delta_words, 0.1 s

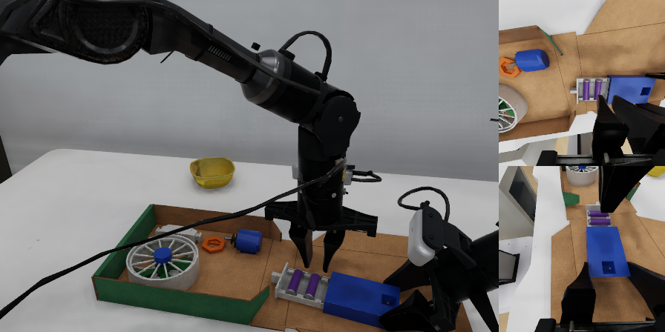R 194 411 407, -66 71 24, 35 1 94, 64. L 97 369 446, 6 100 2, 94 -5 -34, 20. Camera 435, 0 45 89, 100 0 0

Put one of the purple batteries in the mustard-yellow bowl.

R right 0 tipaway 0 close 40 L left 6 down 22 near 1 tipnear 1 tipleft 3 open 1
